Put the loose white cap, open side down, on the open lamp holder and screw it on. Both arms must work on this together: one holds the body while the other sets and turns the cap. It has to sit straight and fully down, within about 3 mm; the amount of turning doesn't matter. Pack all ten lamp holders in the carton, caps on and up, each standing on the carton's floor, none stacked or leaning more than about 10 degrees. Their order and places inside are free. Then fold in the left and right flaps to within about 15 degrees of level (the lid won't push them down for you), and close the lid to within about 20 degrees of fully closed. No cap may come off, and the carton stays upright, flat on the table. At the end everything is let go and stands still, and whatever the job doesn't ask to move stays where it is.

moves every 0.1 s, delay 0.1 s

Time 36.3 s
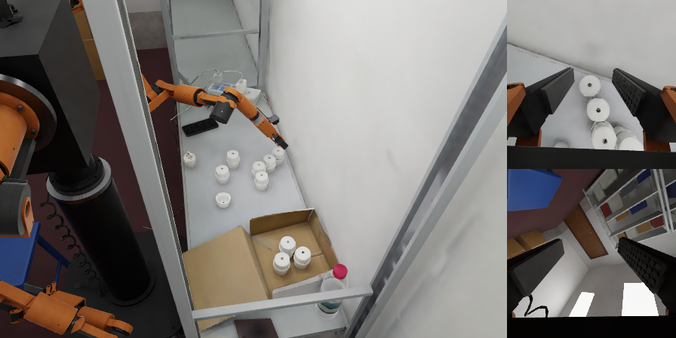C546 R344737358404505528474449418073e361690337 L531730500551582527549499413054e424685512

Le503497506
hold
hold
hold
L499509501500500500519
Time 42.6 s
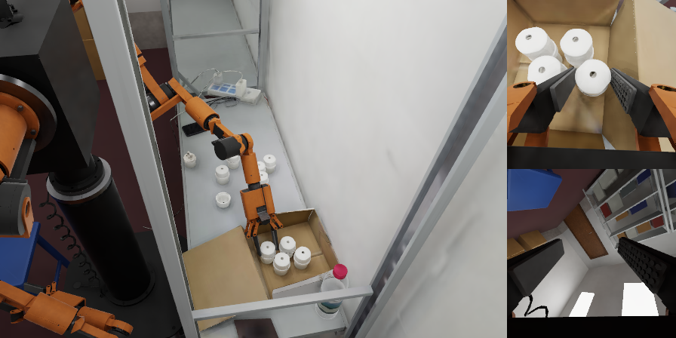C546 R345737358404505528474449418073e362690337 L516744394521581446406501465047e440669490

R532506510505496491500 L500500500500500500508
R544509514507494486500
R555511518508492483500 L500491500
R561512520509492482500 L500482501
R564512522509492481500 L499464506500499500500
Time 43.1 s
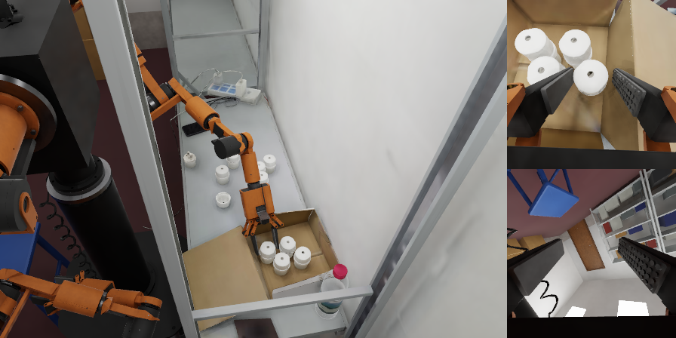C546 R365742365405524520473465411073e373694341 L515742394520582446406500466054e440669491

R563510521509491480500 L498451511501499501500
R564506522509490480500e541507507 L494459529503498502500
R564502522508490481500e542506506 L490472546504496503500
R564497522508490481500 L487487560506494503500
R564494522508490480500 L485498567507494504500e486516536
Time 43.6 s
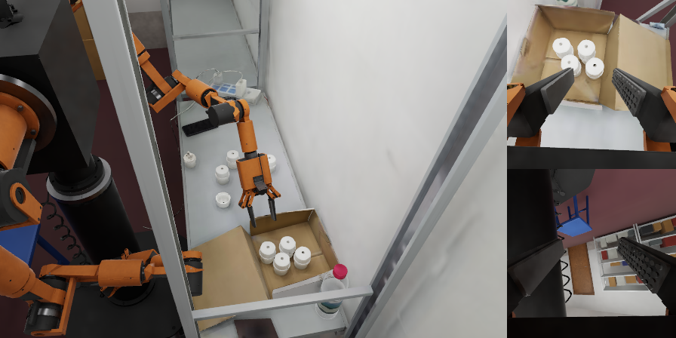C546 R398745376416554510481488403073e394698347 L512723408520585451408499461054e441670503

R563490523508490480500 L483501569507494504500e484516534
R563487523507490480500 L483498568506493504500
R562485523506490481500 L483498568506493505500
R562484523506489481500 L484497568506493505500
R561480523506489480500e543491506 L484496568506494504500e486505533
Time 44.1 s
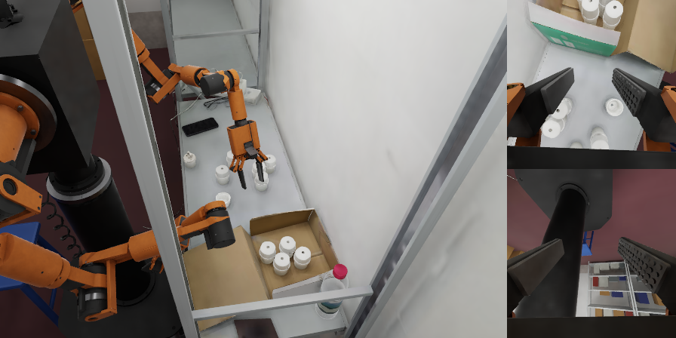C546 R431739387439579505499505400073e415696354 L504722444518591463414497449054e435675522

R560477523506489480500e542490505 L484495568506494504500e485504531
R558473523505488480500 L483496568506493505500
R556470525505489480500 L483496568507493505500
R551477536506490479500 L484496568507493504500
R548485544507491478500 L484495568506493504500
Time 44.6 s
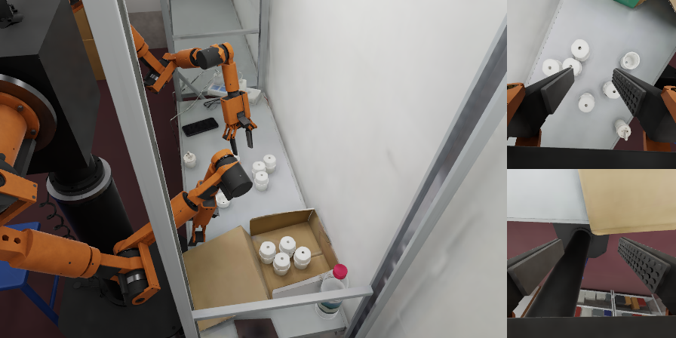C546 R462726401471596505523512403073e434690358 L495720480514596476421497438054e428675540

R541494552508492479500 L483495568506493504500
R536501556508494480500e505496507 L483495568506493504500
R533504558508494481500e504498504 L483496568506494505500
R534504558509493481500 L483495567507494505500
R534504558509494480500 L485495560506494504500e485492523
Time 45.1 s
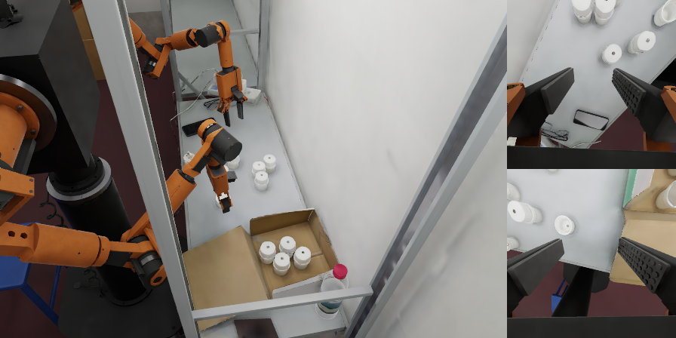C546 R483725429507598518540513409073e438687364 L487718516509599489430498428054e420671558

R533504558508494480500 L487496553505494503500e486494519
R533504558508494481500e505498502 L491498535503496502500
R533504557509494481500e508497500 L495499522502498502500
R534504557509494481500 L498499509
R532504558508494481500 L499499503
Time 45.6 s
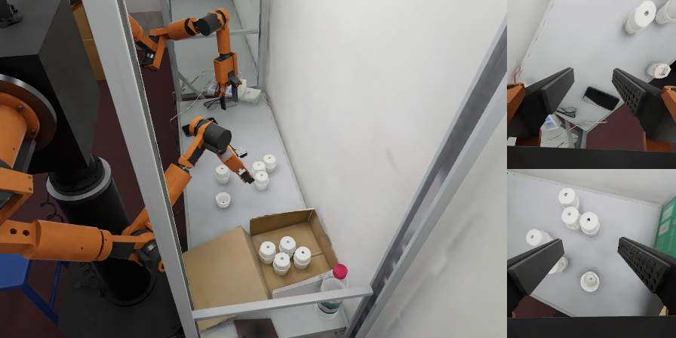C546 R501727460538585535554511416073e439686366 L482716536504600496436500423054e415667567

R532503558508494481500
R532503557508494481500
R527502547507495484500e511489512
R521501539506496487500e512487513
R516500526504497490500
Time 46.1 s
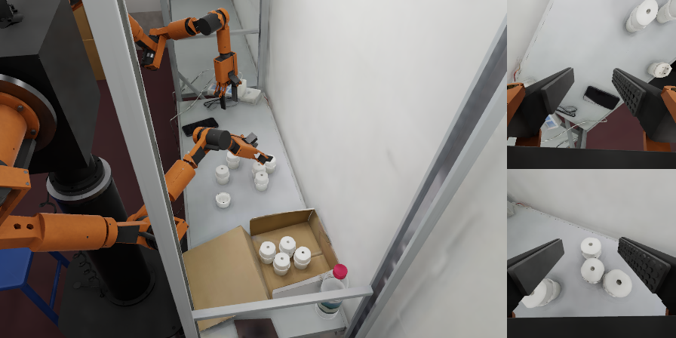C546 R517730487558564550563503422073e441682372 L482716536504600496436500423054e415667567

R509499517502498494500
R504500508
R500499503
hold
hold
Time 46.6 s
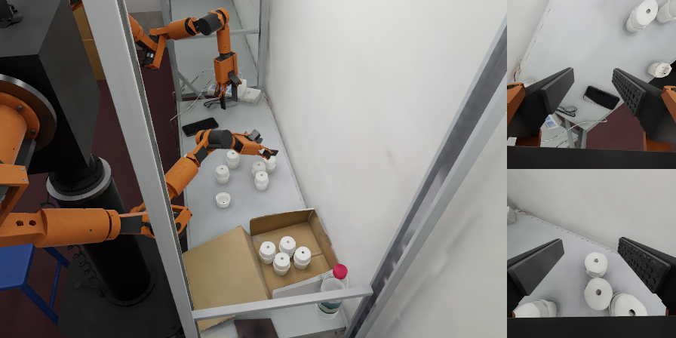C546 R520730493562558553565501424073e442679376 L482716536504600496436500423054e415667567

R502508497
R504516495
R504524496
R502530497
R501525498
R500517501
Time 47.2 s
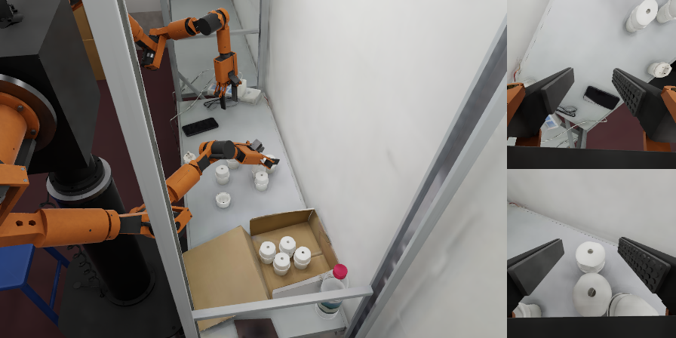C546 R522740491562558553565501424073e442680376 L482716536504600496436500423054e415667567

R500508501
R499502500
hold
hold
hold
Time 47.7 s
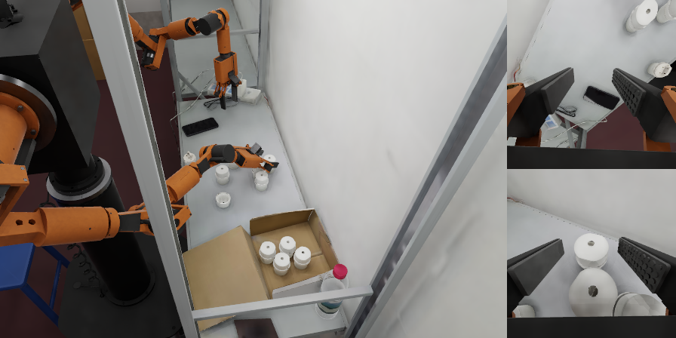C546 R522743492562558553565501424073e441679377 L482716536504600496436500423054e415667567

hold
R500500500500500500460
R500500500500500500460
R500500500500500500467
R500500500500500500484
R501492501500500500484
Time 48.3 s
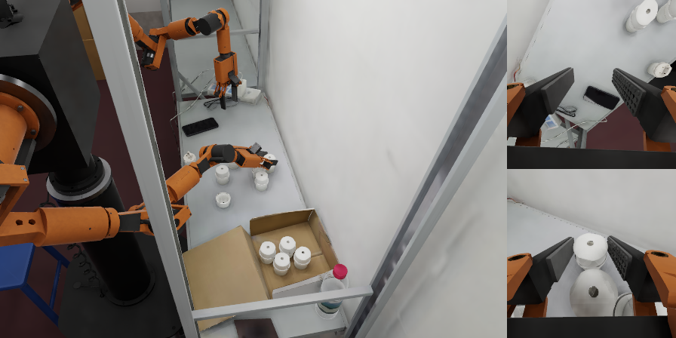C546 R522743492562557554565501424047e441679377 L482716536504600496436500423054e415667567

R503483502500500500484
R503473498500501500490
R503467493500503500490
R508473474500509500490
R513479457500514500490e500511482
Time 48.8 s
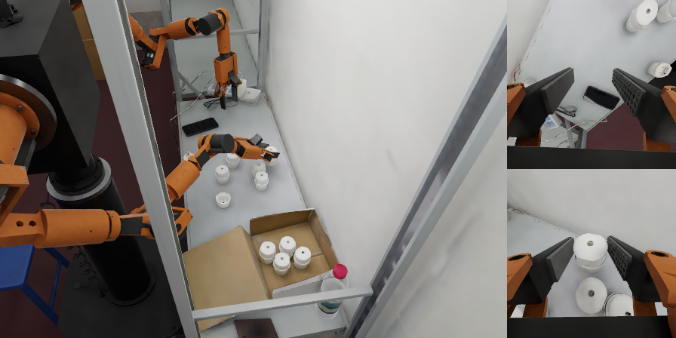C546 R523731490564557551562501422047e442680374 L482716536504600496436500423054e415667567

R516482445500518500490e500511481
R518478441500520499490
R517479439499521500490
R518478439499521500490
R518479439500521500490
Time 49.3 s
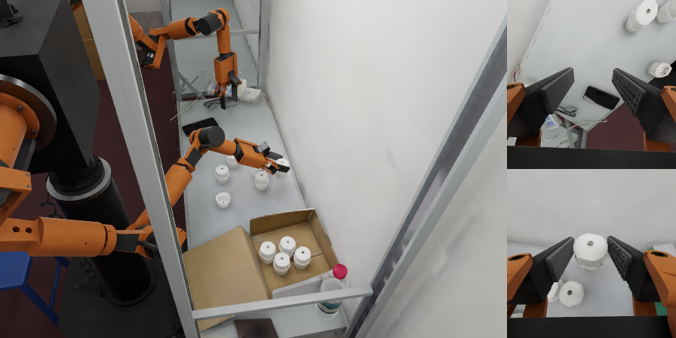C546 R532720460578558526531500405046e441685367 L482716536504600496436500423054e415667567

R518481438500521500490e508500492
R518485437500521500490e511498492
R520487436499521500490
R519493436499522500490
R519496436500522500490
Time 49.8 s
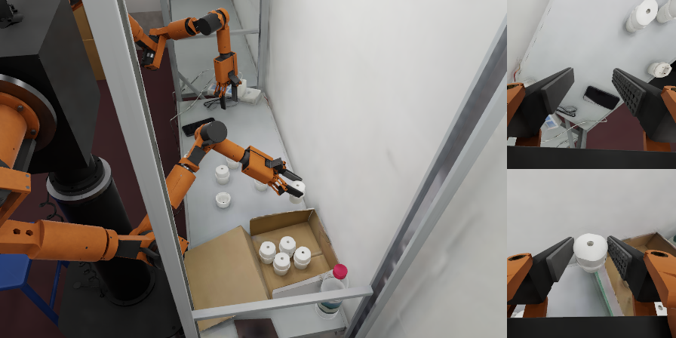C546 R541713427581558494492500400046e444685364 L482716536504600496436500423054e415667567

R518498436500522500490
R519499435499522500490
R518501440499520500490e521491492
R517502443500519500490e522491491
R513512458499514500490
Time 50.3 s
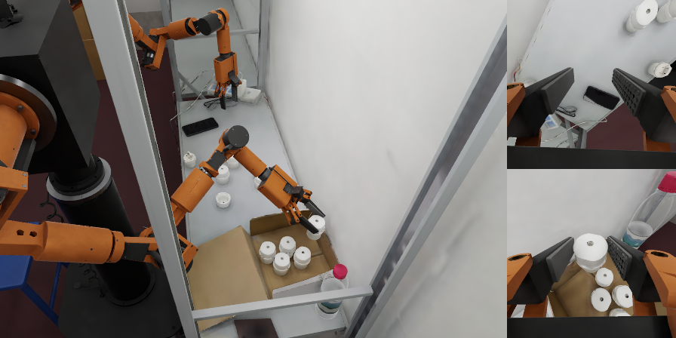C546 R551712393572558462454500411046e450682361 L482716536504600496436500423054e415667567

R508525474500509500490
R503524488500504500490
R501517497
R500509500
R500502500
